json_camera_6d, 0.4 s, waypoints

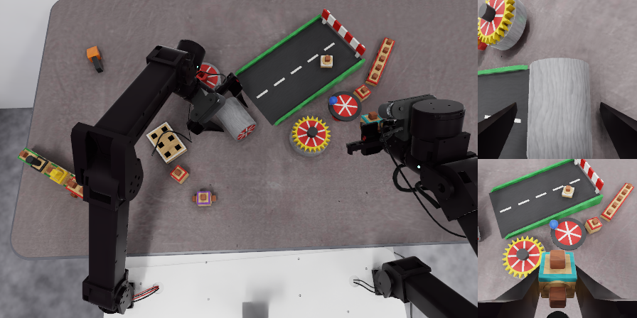R 269 -69 622, -15 -42 89, 98 -21 7, 31. L -18 -109 784, 65 36 67, -69 64 33, 89. Camera 765, 0 -30 -95
{"right": {"position": [0.269, -0.069, 0.622], "rotation": [-0.158, -0.882, -0.444, 0.976, -0.208, 0.067], "gripper": 0.031}, "left": {"position": [-0.018, -0.109, 0.784], "rotation": [0.309, 0.674, -0.670, -0.691, 0.644, 0.328], "gripper": 0.089}}

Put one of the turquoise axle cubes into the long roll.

{"right": {"position": [0.269, -0.068, 0.622], "rotation": [-0.154, -0.882, -0.446, 0.976, -0.205, 0.069], "gripper": 0.000}, "left": {"position": [-0.011, -0.107, 0.794], "rotation": [0.315, 0.672, -0.670, -0.691, 0.646, 0.323], "gripper": 0.090}}
